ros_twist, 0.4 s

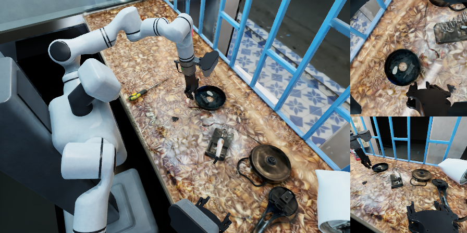R 238 -418 138, 74 30 -60, 39 -92 2, 62. L 424 36 73, 19 -3 -98, -82 -55 -14, 31. Camera 72 -502 754, 27 54 -80, 90 -44 0

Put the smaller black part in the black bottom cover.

right_twist: {linear: {x: 0.000, y: 0.000, z: 0.000}, angular: {x: 0.00, y: 0.00, z: 0.00}}
right_gripper: {position: 0.062}
left_twist: {linear: {x: -0.131, y: -0.035, z: -0.025}, angular: {x: 0.00, y: 0.20, z: 0.30}}
left_gripper: {position: 0.032}
